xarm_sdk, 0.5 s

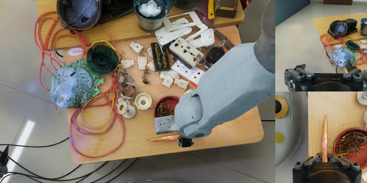R 284 -144 13, 0 0 -100, 100 -2 0, 13. L 300 347 249, 79 -18 -59, -25 -97 -4, 104. Camera 132 8 1073, 28 -4 -96, -14 -99 0
right.set_servo_cartesian([284.5, -143.7, 13.3, -179.8, 0.1, 89.1])
right.set_gripper_position(111)
left.set_servo_cartesian([300.2, 346.9, 248.8, -176.5, -53.7, -17.4])
left.set_gripper_position(850)

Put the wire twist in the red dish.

right.set_servo_cartesian([285.1, -145.3, 34.8, -179.9, 0.1, 88.8])
right.set_gripper_position(175)
